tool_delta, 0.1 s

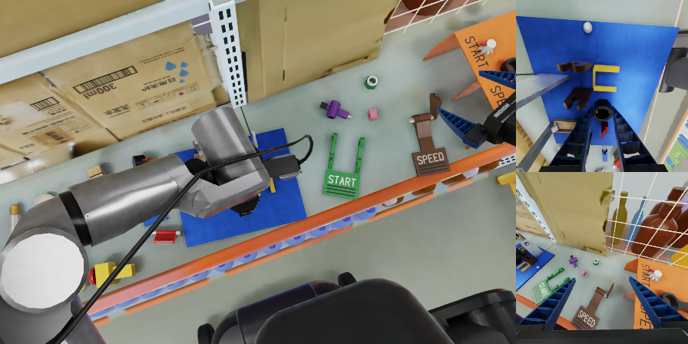R 362 679 267, -53 59 61, 75 0 66, 101. L -42 820 119, 0 100 1, 31 1 -95, 33. Camera 846, 0 98 19, 100 0 0

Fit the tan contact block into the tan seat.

L496505498500500496467
